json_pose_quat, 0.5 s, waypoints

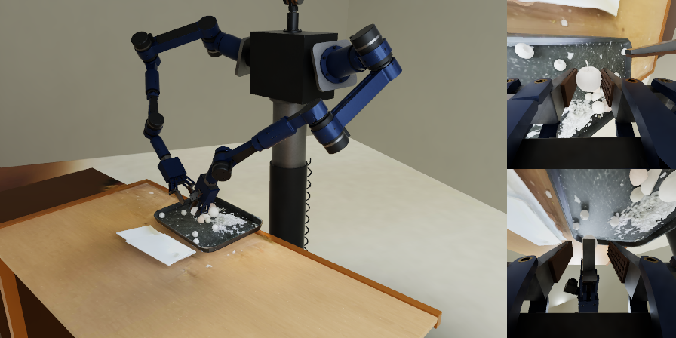R 377 -130 143, -3 73 -68, -100 -5 -1, 49. L 380 -81 112, 1 -56 -83, -9 -82 56, 31. Base. Camera 1229 1228 846, -62 -71 -34, -75 66 0
{"right": {"position": [0.377, -0.130, 0.143], "rotation": [0.281, -0.665, 0.630, 0.285], "gripper": 0.049}, "left": {"position": [0.380, -0.081, 0.112], "rotation": [0.294, 0.955, -0.040, 0.018], "gripper": 0.031}, "base": [0.000, 0.000, 0.000]}

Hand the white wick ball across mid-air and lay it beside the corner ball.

{"right": {"position": [0.378, -0.125, 0.145], "rotation": [0.288, -0.655, 0.635, 0.291]}, "left": {"position": [0.381, -0.081, 0.113], "rotation": [0.298, 0.953, -0.048, 0.019], "gripper": 0.025}}
